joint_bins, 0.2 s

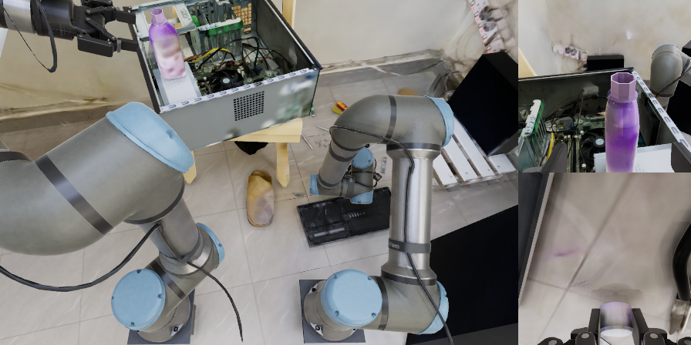R joints -94 -152 -113 18 67 -139, 573 -509 35, 32 -39 -86, 77 64 0, 29. L joints -44 -92 -72 -156 39 147, 472 225 767, 21 -90 -37, -97 -23 0, 88. Camera -113 -17 1182, 51 -2 -86, -1 -100 2

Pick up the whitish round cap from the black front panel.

128 125 129 130 126 128 13 128 128 128 128 128 128 255
